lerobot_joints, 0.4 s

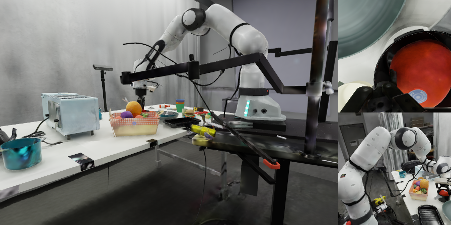R joints -6 49 2 -93 -3 143 -25, 680 -55 76, 0 -1 -100, -39 92 -1, 64. Camera -40 1002 310, 43 -89 -19, -90 -43 0
{"j1.pos": -6.1, "j2.pos": 48.6, "j3.pos": 1.7, "j4.pos": -92.5, "j5.pos": -2.7, "j6.pos": 142.6, "j7.pos": -25.4, "grip.pos": 72}

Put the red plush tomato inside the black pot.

{"j1.pos": -6.1, "j2.pos": 48.7, "j3.pos": 1.6, "j4.pos": -92.5, "j5.pos": -2.7, "j6.pos": 142.6, "j7.pos": -25.0, "grip.pos": 88}
